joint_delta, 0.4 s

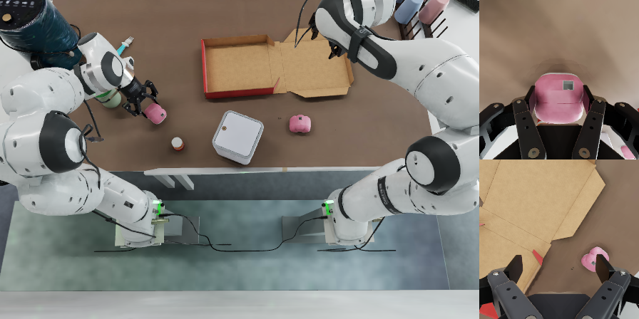R joints 31 -14 -13 -118 -3 105 76, 469 -262 267, 0 1 -100, -83 -56 -1, 87. L joints -30 -11 29 -148 -16 123 -39, 358 357 43, -26 -32 -91, 77 -64 1, 64. Camera -156 16 1131, 27 0 -96, -1 -100 0

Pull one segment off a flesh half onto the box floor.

L516432480541521401436460
